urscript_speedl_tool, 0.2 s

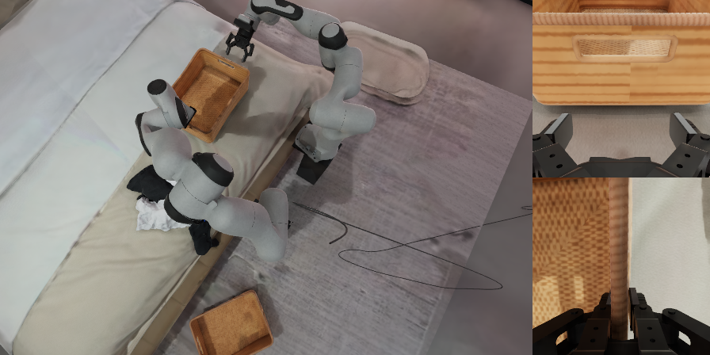R -382 1141 555, -1 100 6, -48 4 -87, 10. L -163 1187 956, -44 47 -77, -88 -4 48, 85. Camera 1735, 0 97 25, 100 0 0

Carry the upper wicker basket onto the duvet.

speedl(in_tool([0.003, -0.003, 0.007, 0.00, 0.00, 0.00]), a=5) # right
rq_move(255) # right
speedl(in_tool([-0.003, 0.001, 0.008, 0.00, 0.00, 0.00]), a=5) # left
rq_move(0) # left
